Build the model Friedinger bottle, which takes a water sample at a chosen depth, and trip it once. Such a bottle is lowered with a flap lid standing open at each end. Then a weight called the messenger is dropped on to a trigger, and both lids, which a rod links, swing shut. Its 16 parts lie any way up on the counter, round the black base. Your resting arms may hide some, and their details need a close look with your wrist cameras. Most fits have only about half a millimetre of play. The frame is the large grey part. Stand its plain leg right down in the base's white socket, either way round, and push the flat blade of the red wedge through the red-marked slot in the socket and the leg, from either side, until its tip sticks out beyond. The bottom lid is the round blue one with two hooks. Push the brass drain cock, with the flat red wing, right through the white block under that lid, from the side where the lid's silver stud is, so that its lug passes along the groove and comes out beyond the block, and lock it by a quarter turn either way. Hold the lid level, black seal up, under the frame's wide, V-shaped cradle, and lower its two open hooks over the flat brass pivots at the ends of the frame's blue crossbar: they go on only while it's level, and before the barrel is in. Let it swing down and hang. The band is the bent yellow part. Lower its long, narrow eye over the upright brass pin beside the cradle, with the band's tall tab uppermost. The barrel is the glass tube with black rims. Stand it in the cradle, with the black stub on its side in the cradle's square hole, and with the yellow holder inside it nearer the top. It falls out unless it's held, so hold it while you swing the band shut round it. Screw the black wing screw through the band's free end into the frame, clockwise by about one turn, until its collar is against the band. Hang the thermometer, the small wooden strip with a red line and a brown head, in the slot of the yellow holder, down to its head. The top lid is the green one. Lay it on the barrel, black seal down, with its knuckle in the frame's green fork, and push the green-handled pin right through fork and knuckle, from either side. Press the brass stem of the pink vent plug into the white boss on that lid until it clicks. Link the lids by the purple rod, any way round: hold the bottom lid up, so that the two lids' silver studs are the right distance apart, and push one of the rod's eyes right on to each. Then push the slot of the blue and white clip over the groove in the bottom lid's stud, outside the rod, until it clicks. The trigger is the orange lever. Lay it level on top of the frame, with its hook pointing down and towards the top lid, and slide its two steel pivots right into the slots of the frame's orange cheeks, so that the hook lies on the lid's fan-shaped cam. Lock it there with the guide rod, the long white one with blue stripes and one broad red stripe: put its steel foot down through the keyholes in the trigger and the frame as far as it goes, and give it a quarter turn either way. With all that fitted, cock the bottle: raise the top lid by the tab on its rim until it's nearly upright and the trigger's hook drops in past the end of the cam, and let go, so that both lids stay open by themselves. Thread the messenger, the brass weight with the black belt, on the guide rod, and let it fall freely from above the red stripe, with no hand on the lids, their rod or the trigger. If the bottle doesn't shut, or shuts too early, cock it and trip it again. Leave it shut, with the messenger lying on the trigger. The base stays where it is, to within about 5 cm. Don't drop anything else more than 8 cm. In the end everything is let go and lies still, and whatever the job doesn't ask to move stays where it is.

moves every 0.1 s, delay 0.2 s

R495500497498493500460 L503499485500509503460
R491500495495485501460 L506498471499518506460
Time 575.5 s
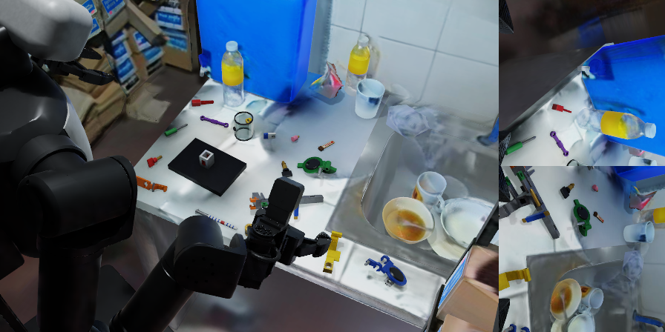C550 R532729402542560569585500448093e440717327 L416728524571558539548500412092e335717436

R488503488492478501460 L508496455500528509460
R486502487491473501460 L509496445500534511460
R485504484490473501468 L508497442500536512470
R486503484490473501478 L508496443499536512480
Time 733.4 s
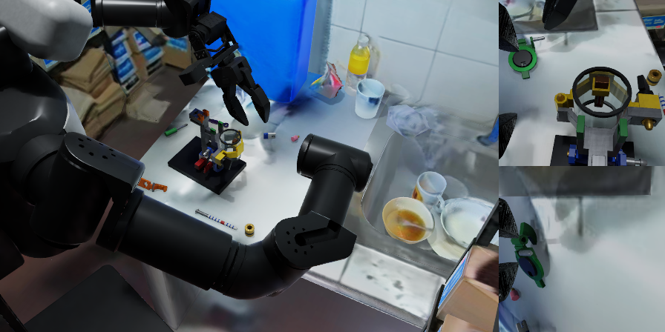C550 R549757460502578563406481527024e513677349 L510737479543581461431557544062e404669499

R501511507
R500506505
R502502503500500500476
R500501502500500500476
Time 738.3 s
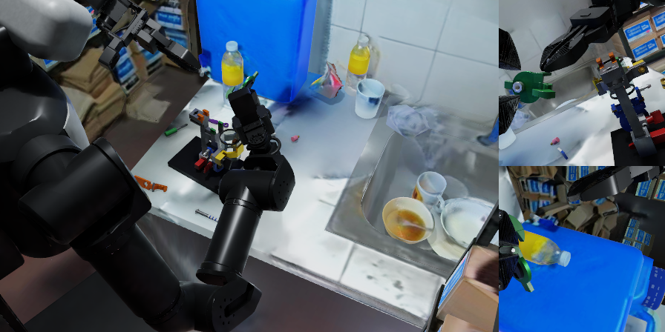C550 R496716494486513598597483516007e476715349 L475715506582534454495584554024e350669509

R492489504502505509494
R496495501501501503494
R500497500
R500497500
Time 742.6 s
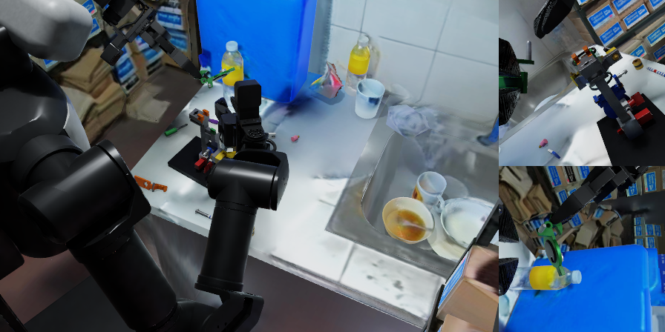C550 R493711475474532591597508524015e483709339 L474714498570549448504569572010e355665510

R523499467474483499500 L503495444530526504491
R523505467474483499500 L504498443530526505491
R522515466473483499500 L517507456528526505491
R522521465473483499500 L528518469527525504491
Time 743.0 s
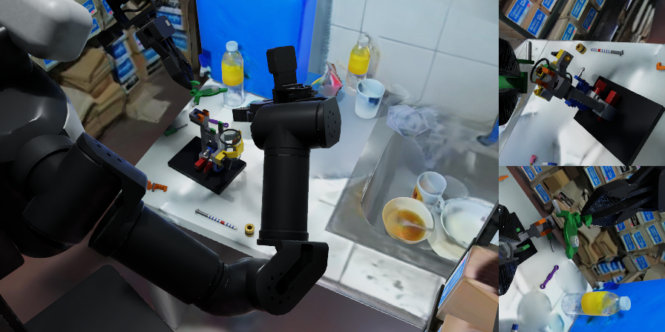C550 R501708458450564558585524547015e509684347 L471711479546578458532530590010e368656512

R517520473479488499500 L527521480521519504491
R514515482485493499500 L522518486515514504491
R506507492493496500500 L514513495510508502491
R503503498 L508508496505505501491e515486495
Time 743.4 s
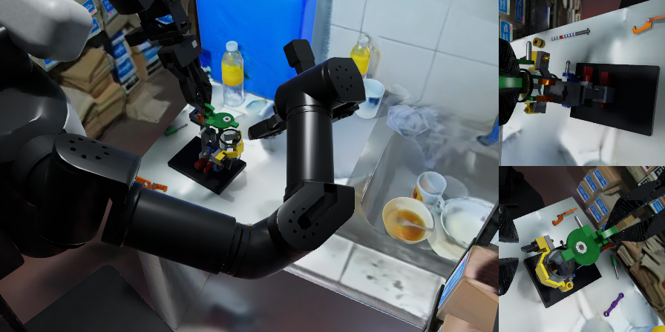C550 R506715447442576529576538553015e517669354 L481718472533590472554506584010e387652510

L503503498e506488498
hold
hold
hold
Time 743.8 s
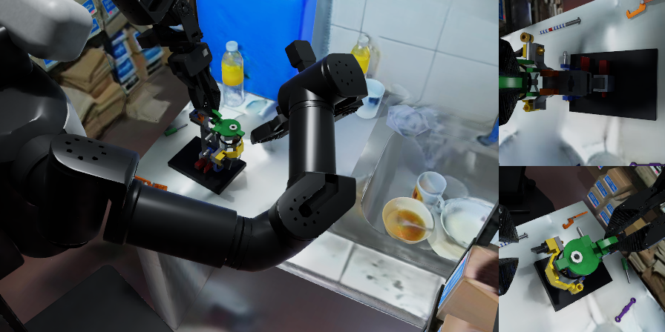C550 R507716446442577525575540553015e517667356 L484720470530592477559501580010e394648508

hold
L502502498
L503504497
L502505497
L500506498
L500505499
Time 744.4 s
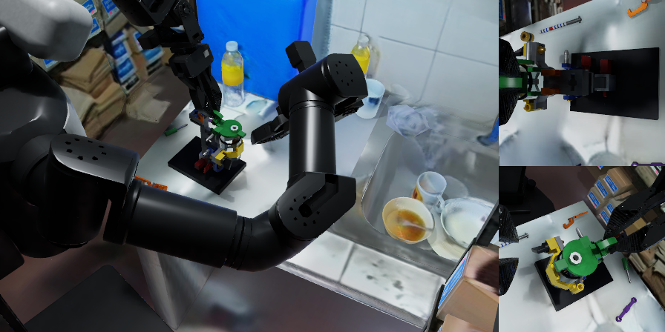C550 R507716446442577525575540553015e517667356 L485721470531592477559500580010e394648507

L500505499e499495500
L500506500e499494500
L499506502
L499506501
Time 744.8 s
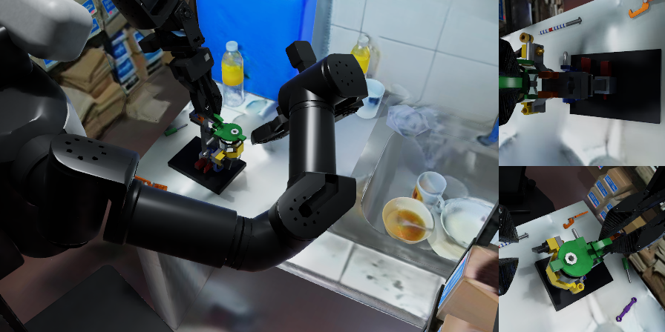C550 R507716446442577525575540553015e517667356 L485723469531592476560501580010e394648507

L499506501
L499506500
L499507500
L499505500
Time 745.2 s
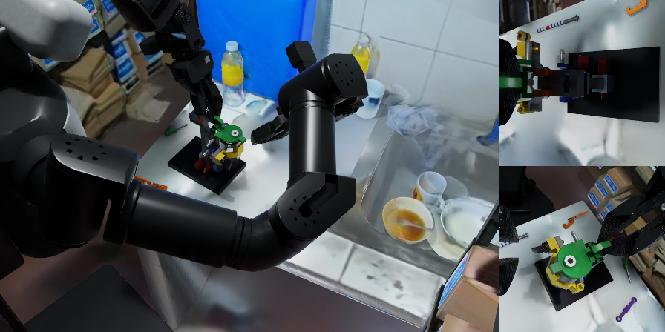C550 R508716446442577525575540553015e517667356 L485725469531592477560500580010e394647507

L499504501
L500503501
L499502500
hold
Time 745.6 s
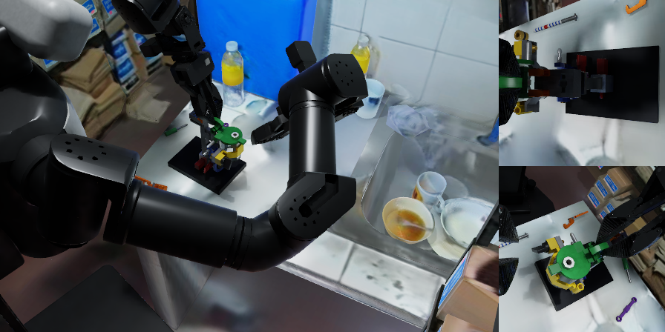C550 R508716446442577525575540553015e517667356 L485726469531592477560500580010e394648507

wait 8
L499500501
hold
hold
L500500500501500500514
L500500500501500500513
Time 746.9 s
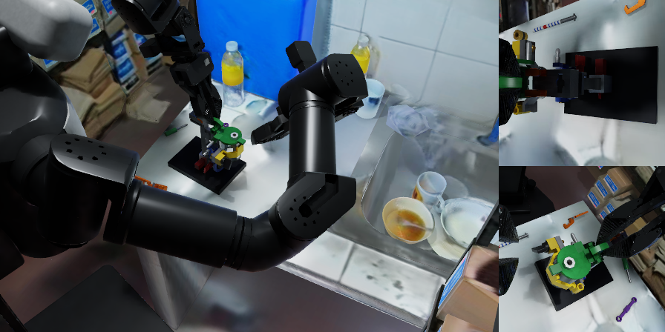C550 R508716446442577525575540553015e517667356 L484726470531592477559501580010e394648507

L501499500500500500511
L501499498
L499491500
L496483503
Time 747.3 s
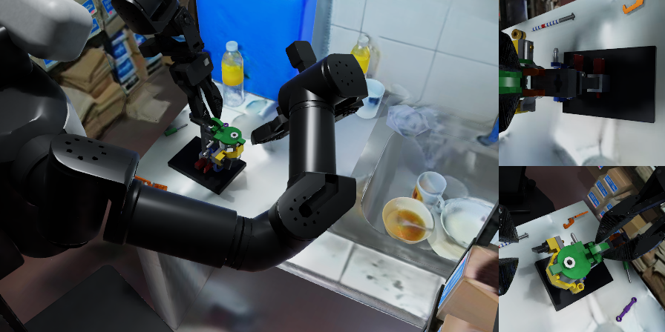C550 R508716446442577525575540553015e517667356 L484726470530593477559500581021e394648508

L493473507500499499500
L491469509500498499500
L481477520497483502500e480488506
L470487529495468505500e473495508
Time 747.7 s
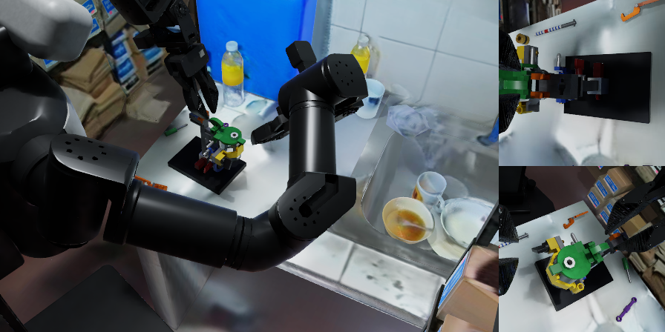C550 R508716446442577525575540553015e517667356 L481720471530593477558501581022e391645509

L467503538495463506508
L468514536494464506508
L467530534493467507506
L468537530494469507500
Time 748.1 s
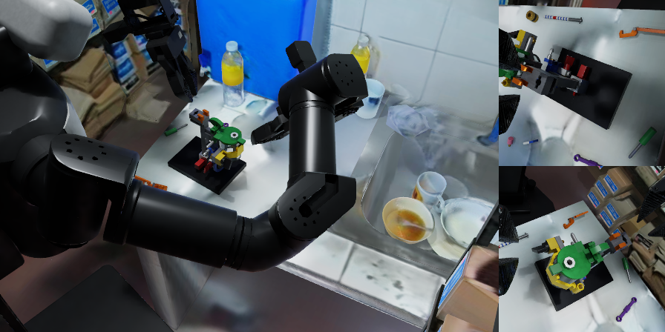C550 R508716446442577525575540553015e517667356 L468717483533593485514511598028e378645512

L469541525495472507500
L471543521495474506500
L473546519495477505500
L475547517495479505500
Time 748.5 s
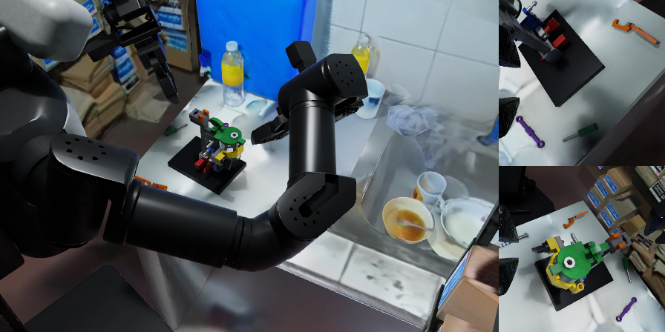C550 R508716446442577525575540553015e517667356 L459730494530595490476518595029e366650513

L477548515496480505500
L478549515496481504500
L482538511497486504500
L487526508498491503500e494515497
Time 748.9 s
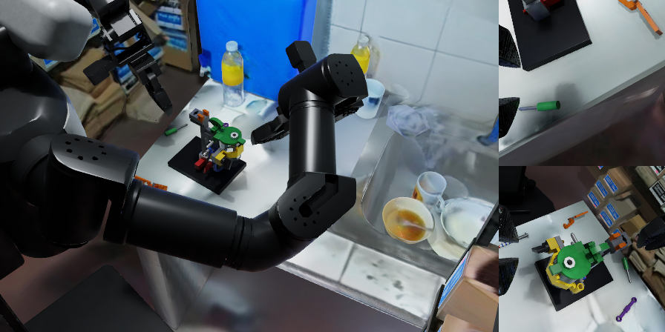C550 R508716446442577525575540553015e517667356 L449751502527596494444521580029e357658512

L495512504499495501500e497510498
L499504502
L502499502
hold
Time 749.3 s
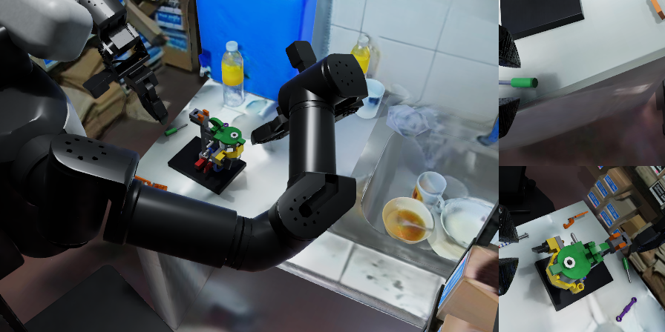C550 R508716446442577525575540553015e517667356 L446758504525597494437521575029e355662511

hold
L506515501501500499500
L511530501
L508532496
L505525496
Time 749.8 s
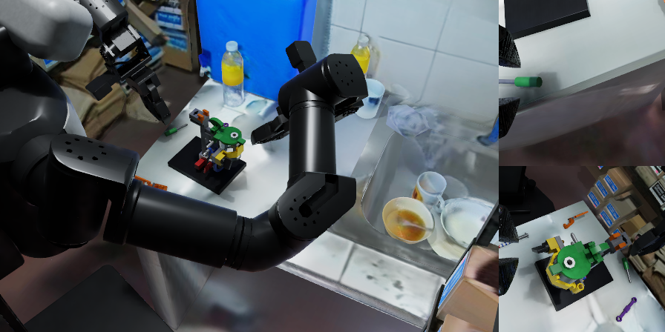C550 R508716446442577525575540553015e517667356 L448763505527596495437521575030e357664511

L504515498
L502509499
L501504500500500499471
L500503499500500499471
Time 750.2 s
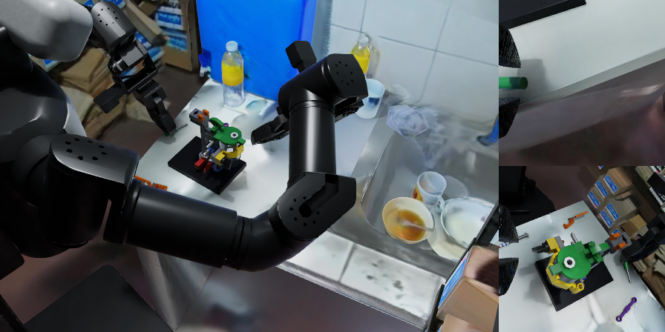C550 R508716446442577525575540553015e517667356 L450769504526596495437521575030e360667511

L499502499500500500480
L499501499500500500488
L499501499500500500488
L499502499500500500488
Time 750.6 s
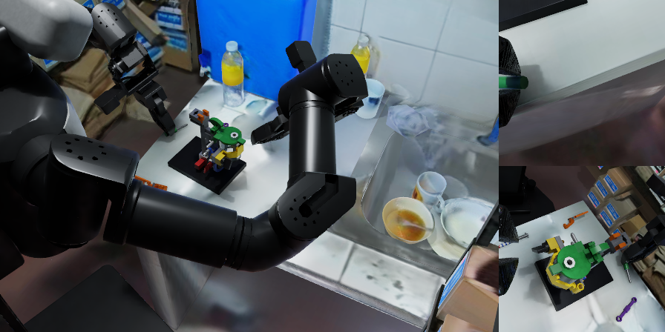C550 R508716446442577525575540553015e517668354 L450770504527596495438522575013e360667511

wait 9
R492506493503506503500 L499492499
R485512486507512507500 L499483499
R477520479510518511500 L500470501
R471523477513522513500 L501462503500499499490
R468526480513523515500 L485469500501488497490
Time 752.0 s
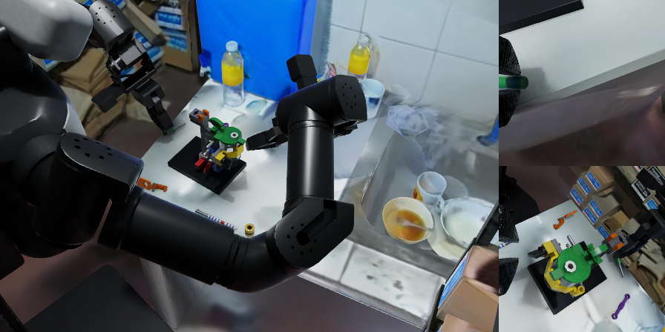C550 R503719443441571538579541546015e514673345 L449766503526596495437521575013e358666511

R467527486513523515500 L469479497501477496490
R465529493512523515500 L477483475499479499490
R464529498512524516500e426541457 L500478460498484500490
R461528506512523516500e418544472 L518473450498488500490
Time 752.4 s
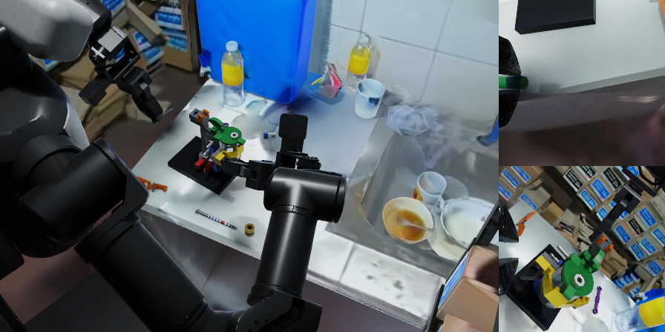C550 R490729439449546573583549526015e492690319 L441755501528596503420522556013e347663509

R462526512512523515500 L521474449498489501490
R463524519512521514500 L524473446497489501490e534523502
R462524525511520515500 L523473447497489502490e543527500
R470518520508514511500 L525473446496489502490
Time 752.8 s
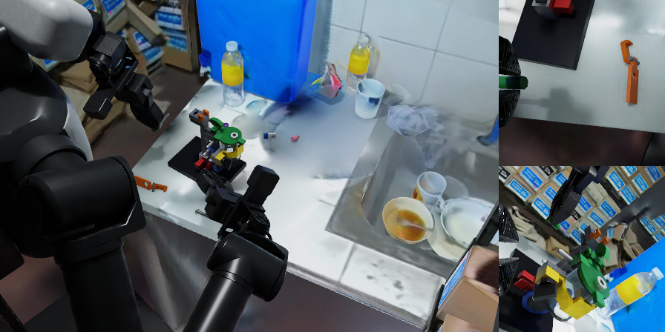C550 R477739445470522593578561511015e463704310 L447745483525597507410520538013e353667509

R478512514505509508500 L525472446496489503490
R492505507503505504500 L526474449498494504490
R495503502e489503504 L529475452500499504490
L535483467508515504490
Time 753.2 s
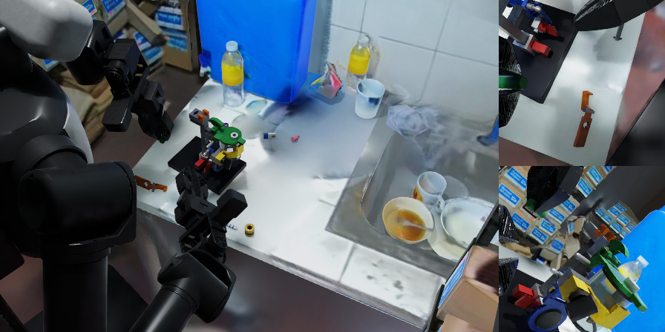C550 R468744452483511598572569505015e445710313 L454736465518598507404516523013e372674508

L541489478515531505490e562462490
L531494490514525504490e546458493
L522494498510516501490
L511498499506510501490
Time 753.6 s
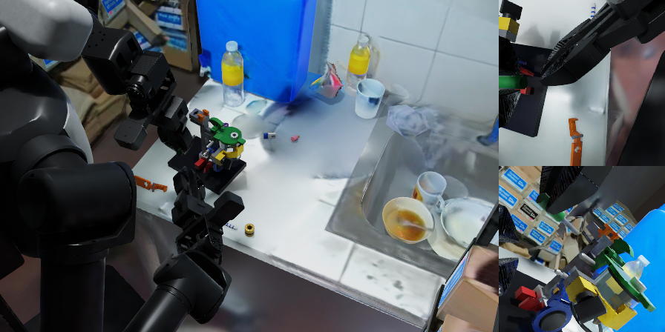C550 R468745452483510598572569505015e443710314 L469730452515598516414505551013e398668502

L509498500504506501490e513477497
L505498500502503501490e509480499
L503497503
hold
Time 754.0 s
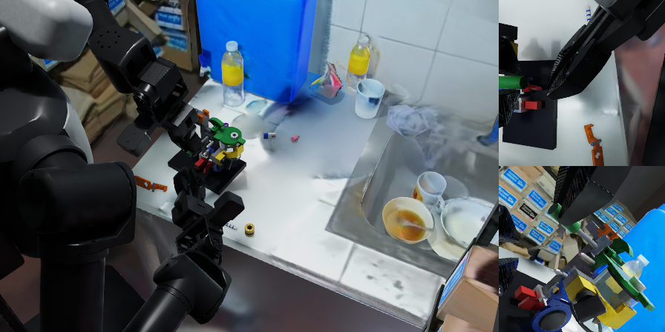C550 R468745452483510598572569505015e443710314 L472730451515597519419500559013e404661501

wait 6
L503500504
L506500507501499501490
L505500507e505486499
L503499504e504483500
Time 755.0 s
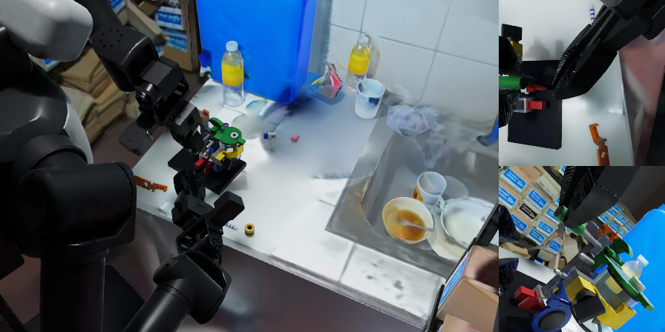C550 R468745452483510598572569505015e443710314 L473730453514597521419499559013e405657501

L503499505
L504500505
L504500505
L503499505e501488500
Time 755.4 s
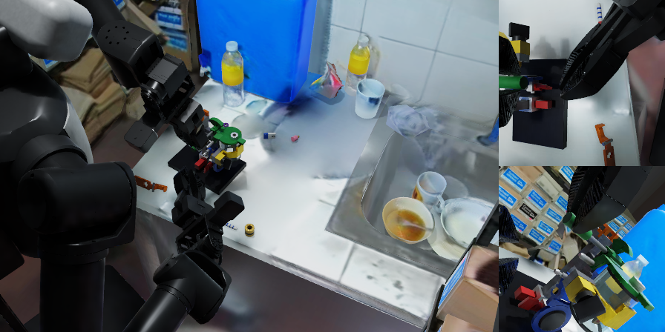C550 R468745452483510598572569505015e443710314 L475730454514597521419499559013e406653501

L503499504e501487500
L503500505
L502500502
hold
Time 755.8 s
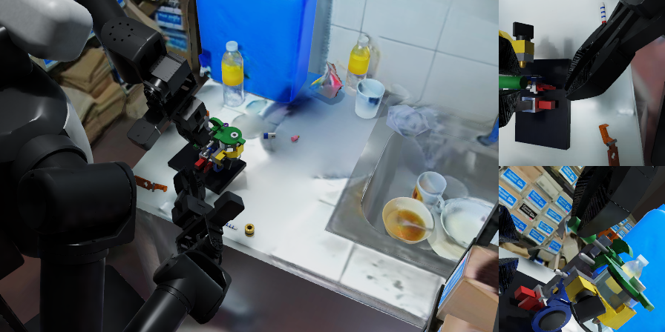C550 R468745452483510598572569505015e443710314 L475730455514597521419499559013e406651501

hold
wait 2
L502500502
L503500504
L505499507
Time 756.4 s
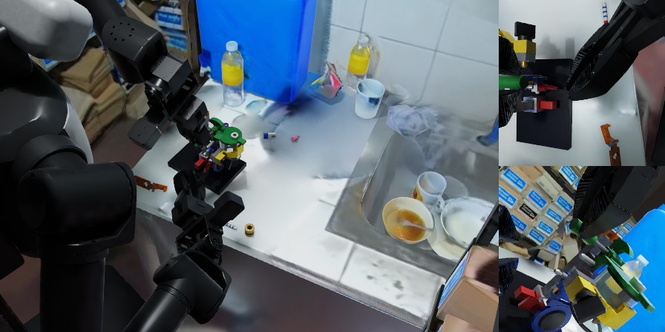C550 R468745452483510598572569505015e443710314 L476730456514597521419498559013e406651501

L506499508
L507499509
L507499509e499493501
L506499507e499493501
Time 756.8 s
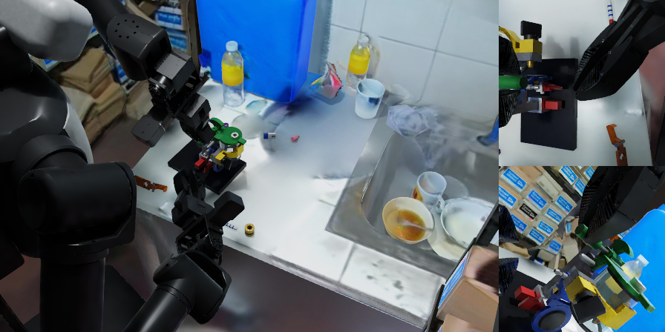C550 R468745452483510598572569505015e443710314 L478730459513597521419498559013e406650501

L504500506
L502500503
L502500503
L502500503
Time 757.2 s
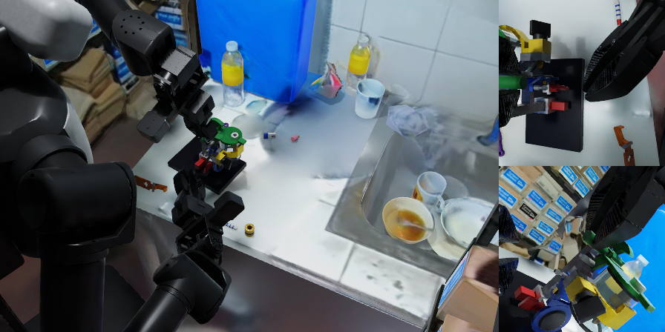C550 R468745452483510598572569505015e443710314 L479730460514597521419498559013e406649501

L503499504
L502499503
L502499502
hold
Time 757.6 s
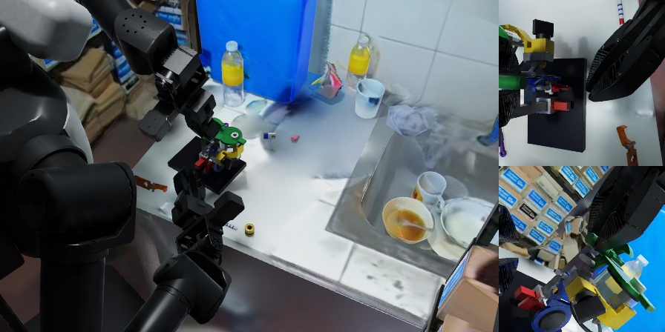C550 R468745452483510598572569505015e443710314 L480730461513597521419498559013e406648501

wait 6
L501500501500500499514
L501499501500500499514
L500499501500500500511
L498501499
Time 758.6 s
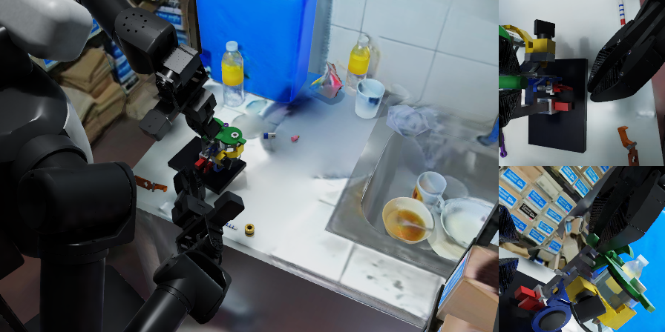C550 R468745452483510598572569505015e443710314 L481729462515597521419499559021e406648501

R509497490495506503500 L497495497
R517494479491511506500 L496488495
R525491467487517508500 L495480493
R531490459484521510500 L494475493
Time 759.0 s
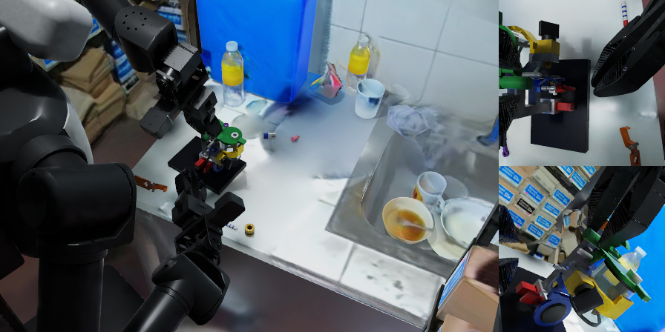C550 R471743448491516598568573495015e439707311 L480727462514597521419499559025e405647502

R533488459484521512500 L495480494
R534490462483521512500 L497486496
R539493476482522514515 L496495497e500488499
R542496488482522517515 L497499498e501488499
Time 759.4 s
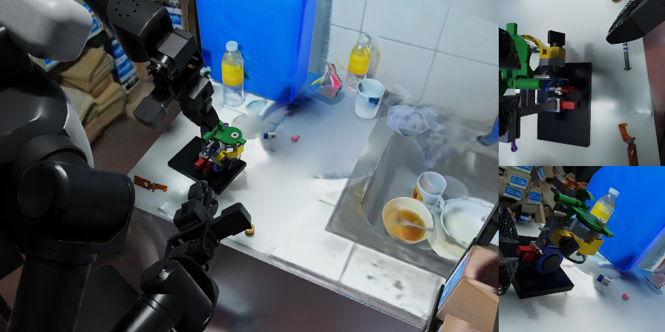C550 R484740432515541590547577457015e432702306 L479719460514597521419499559025e405643502

R545496505484520519511 L497502500
R545498516484519521500e556538546 L497503498
R541502531484515523500e571536560 L497503498
R535505542485511523500e577527571 L497503498
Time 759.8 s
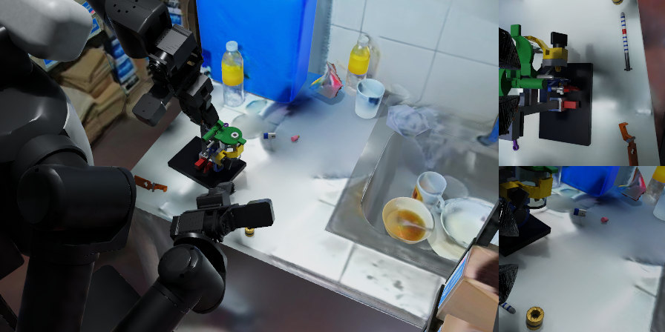C550 R501742429525569568506569428028e441710317 L479718460515597521419500559025e405641501

R532504549487505516500 L497503498
R529506549487499511500 L497502498e501493498
R527507550489489501500e569483552 L497502498e501492498
R524508551490481492500e568472542 L497502500
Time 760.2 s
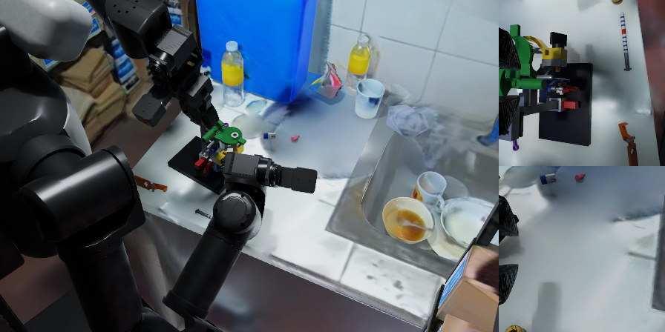C550 R514747444509587549481549415028e468716341 L479718460515597521419500559025e405640501

R523512548489473483500 L496503498
R519512551491466478500 L496503498
R520512550492465476500 L497503498
R520512548492465475500 L497503498
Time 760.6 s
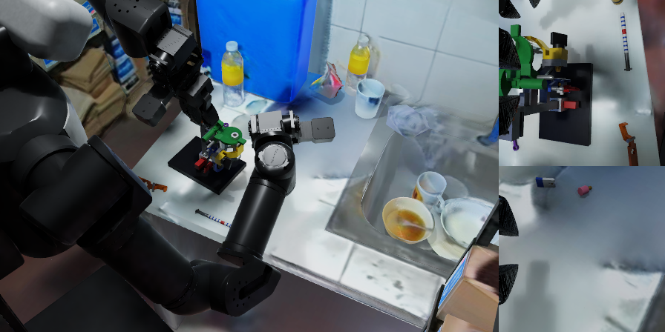C550 R522752465510591540525537410028e490705361 L479718460515597521419500559025e405639501

R519511549492465476500 L497503498
R519510550491465476500 L497503498
R516506537493474481500 L497503498
R511502524495483487500 L497502499
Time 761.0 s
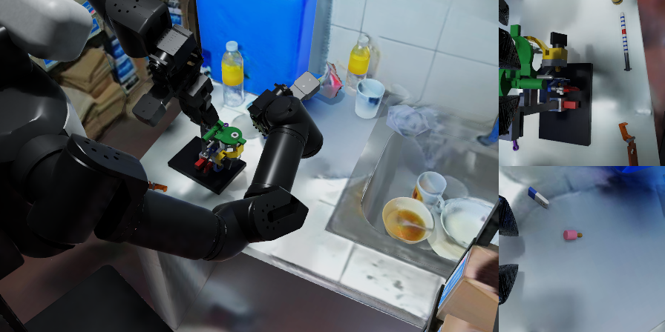C550 R528758483520590539570514430028e500692379 L479718460515597521419499559025e405639501

R508502509497492493500 L498501499
R504499502499498497500 Le500495499
R503500499
R502500499
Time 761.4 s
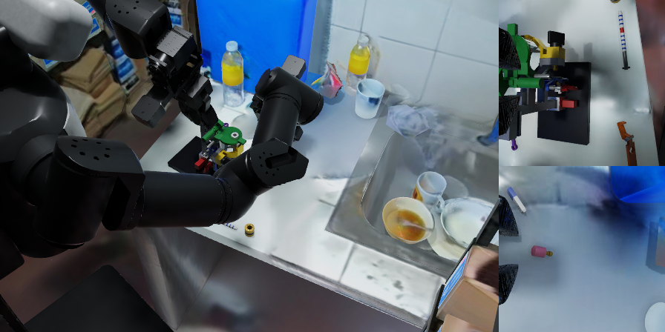C550 R532759492525589539585499447028e501682392 L479719460514597521419499559025e405638501

R502501498
R502501498
R502501498
R502501498
R502501498
hold
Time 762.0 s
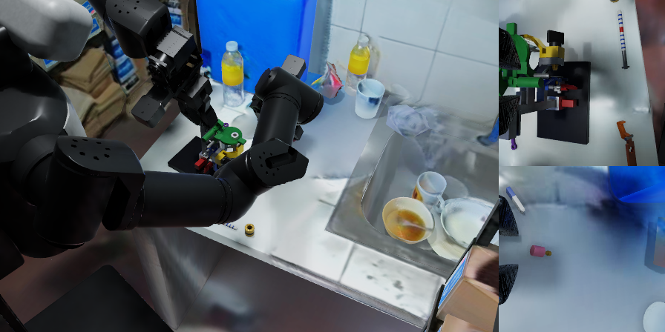C550 R532759492526588539585498447028e501682392 L479719460514597521419499559025e405637501

hold
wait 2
R502503503497503503500
R503507506494506506500
R504506513491510509500
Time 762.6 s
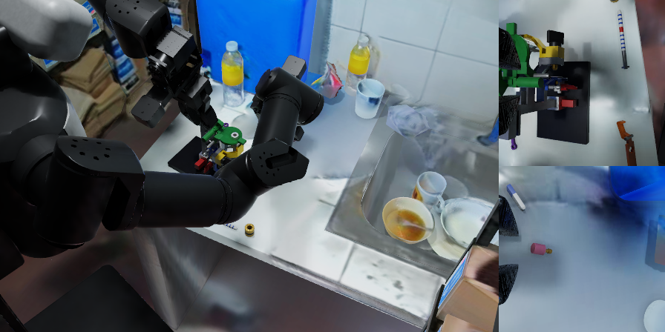C550 R533760491526589537584498446028e500681394 L479719460514597521419499559025e405637501

R505506511495513507500
R506501504497510503500e477470534
R504499499499503501500e492486512
R507498497
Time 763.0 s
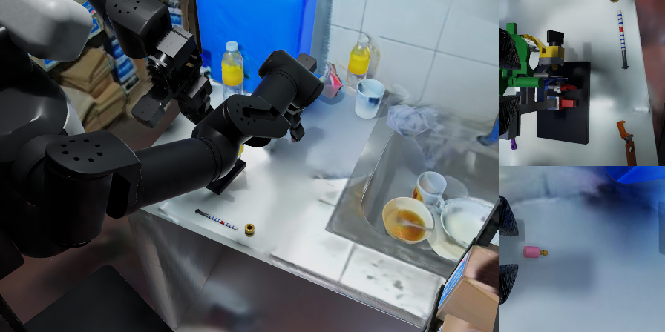C550 R532764496519594528575504434028e491670410 L479719460514597521419499559025e405637501

R502498500
R500498501
R500498501
hold
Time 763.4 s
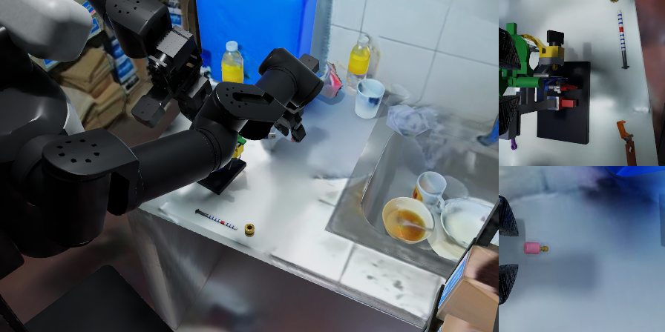C550 R534764495521594527576502435028e490668412 L479719460514597521419499559025e405637501

hold
hold
R500501502502501498500
R501502503504502497500
R498506503505502496500
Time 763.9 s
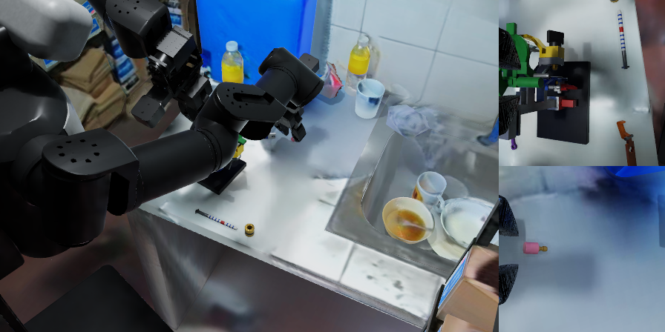C550 R535763495523593528575501434028e492670409 L479719460514597521419499559025e405637501

R497506505507502495500
R495506504506501496500
R497506500503501498500
R500508504
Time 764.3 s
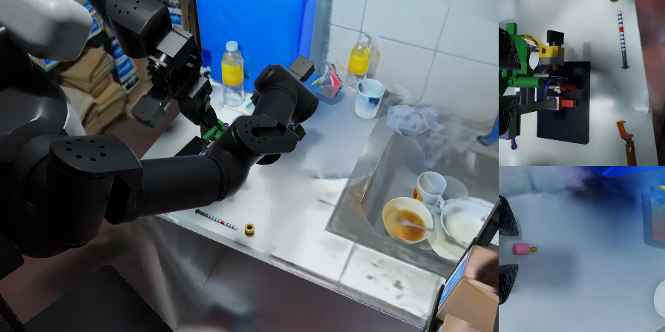C550 R535764497530589534573501432028e496678402 L479719460514597521419499559025e405637501

R504512506
R503510505
R502505504
R502501502500500499471
